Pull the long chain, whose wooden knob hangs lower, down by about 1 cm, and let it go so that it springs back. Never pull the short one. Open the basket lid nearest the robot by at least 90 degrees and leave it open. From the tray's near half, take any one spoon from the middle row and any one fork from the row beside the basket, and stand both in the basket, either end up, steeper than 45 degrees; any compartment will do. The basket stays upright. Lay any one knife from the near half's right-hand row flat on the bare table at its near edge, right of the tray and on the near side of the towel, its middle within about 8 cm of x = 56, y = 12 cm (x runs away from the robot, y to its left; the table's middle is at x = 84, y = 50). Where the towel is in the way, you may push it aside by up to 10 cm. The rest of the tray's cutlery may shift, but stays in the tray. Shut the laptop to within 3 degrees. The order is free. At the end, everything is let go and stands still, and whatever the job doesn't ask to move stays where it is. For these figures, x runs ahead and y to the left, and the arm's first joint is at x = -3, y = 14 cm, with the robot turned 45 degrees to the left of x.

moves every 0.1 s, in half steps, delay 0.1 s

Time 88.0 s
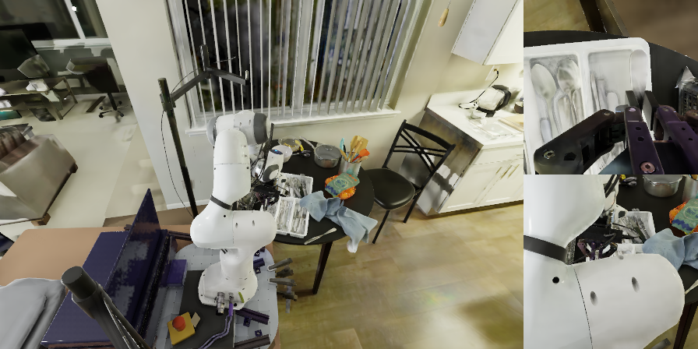C541 R507769493485597483406492533012e482612440

R504452532481550523490
R501452534481552523490
R499456536481552523490
R499460536481552523490
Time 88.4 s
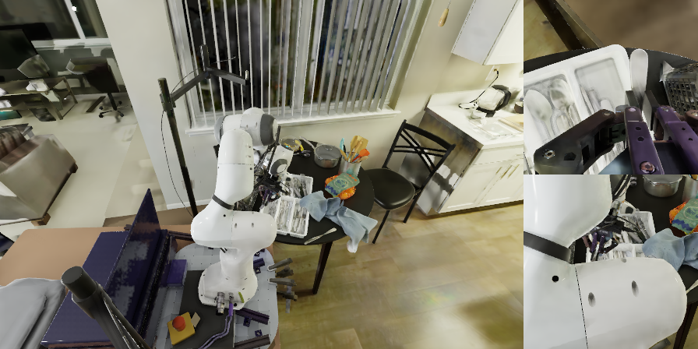C541 R506762496468592478419485557012e489613440

R501464538481550523490
R503466536479550523490
R503466536479550523490
R503466536479552523490
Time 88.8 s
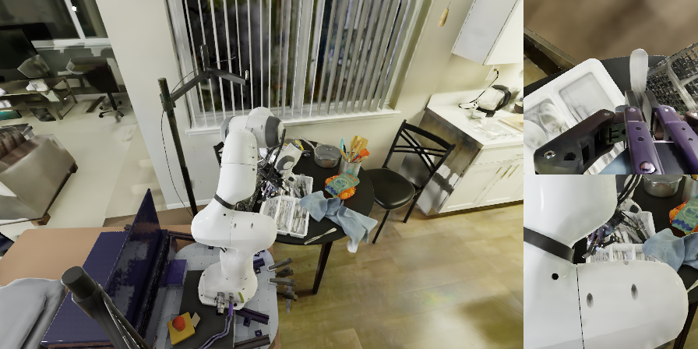C541 R504757499452585480437482576012e493614440

R503466538477552523490
R503464536477552523490
R505462536477550523490
R505462536477550523490
